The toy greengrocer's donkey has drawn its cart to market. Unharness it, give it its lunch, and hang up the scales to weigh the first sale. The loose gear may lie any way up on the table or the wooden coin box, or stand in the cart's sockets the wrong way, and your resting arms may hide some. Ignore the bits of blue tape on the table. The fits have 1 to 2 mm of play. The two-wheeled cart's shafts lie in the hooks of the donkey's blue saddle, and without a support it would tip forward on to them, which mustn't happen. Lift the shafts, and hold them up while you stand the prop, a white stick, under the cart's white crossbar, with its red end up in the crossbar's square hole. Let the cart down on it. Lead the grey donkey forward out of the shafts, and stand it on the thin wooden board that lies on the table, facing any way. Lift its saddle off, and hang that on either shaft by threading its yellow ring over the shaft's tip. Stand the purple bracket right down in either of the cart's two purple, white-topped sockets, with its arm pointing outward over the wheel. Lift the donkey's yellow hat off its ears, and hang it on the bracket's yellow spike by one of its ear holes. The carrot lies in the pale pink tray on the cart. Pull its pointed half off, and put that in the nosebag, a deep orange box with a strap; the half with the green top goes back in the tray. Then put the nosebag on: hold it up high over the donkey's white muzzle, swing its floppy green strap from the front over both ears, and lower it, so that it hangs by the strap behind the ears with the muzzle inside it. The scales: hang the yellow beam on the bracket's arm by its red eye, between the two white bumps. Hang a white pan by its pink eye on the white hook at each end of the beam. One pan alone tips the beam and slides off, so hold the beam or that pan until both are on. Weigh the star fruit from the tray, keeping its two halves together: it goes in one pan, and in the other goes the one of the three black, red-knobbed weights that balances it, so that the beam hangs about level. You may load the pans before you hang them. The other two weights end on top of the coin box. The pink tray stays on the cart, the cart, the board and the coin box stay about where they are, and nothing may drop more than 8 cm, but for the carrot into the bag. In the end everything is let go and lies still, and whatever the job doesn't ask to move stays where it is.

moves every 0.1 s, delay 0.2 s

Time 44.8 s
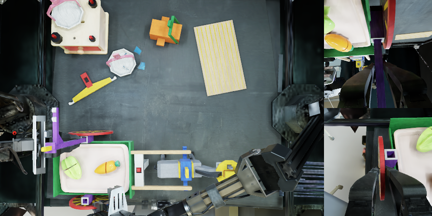C588 R449687182418557498497500600007 L442676233582558503498499600012

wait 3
R500500500500500500515 L500500500500500501520
R500500501500500499515 L500501500500500501520
R500500501500500499511 L500500500500500501515
R499496502
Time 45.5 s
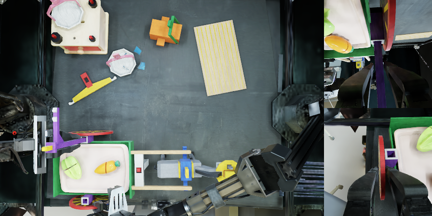C588 R449688181419558497497500600019 L442677233581558503498499600028

R498494503
R498494504
R498494504
R498495503
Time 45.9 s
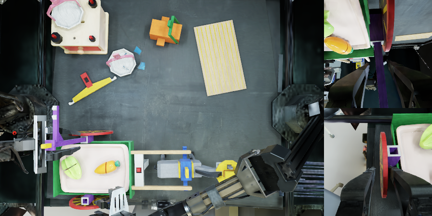C588 R449689181419559497497500600020 L442677233581559503498498600030

R499495502 L500498498
R499496501 L500499499
R499497502
R499497502
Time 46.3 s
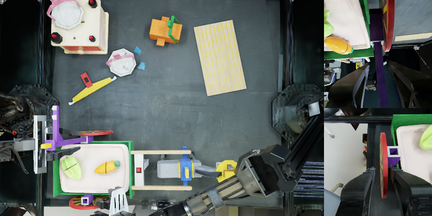C588 R449688181419559497496500600020 L442677233581559503498499600030

R499497502
R499497501
R500497500
R500497500
R500498500
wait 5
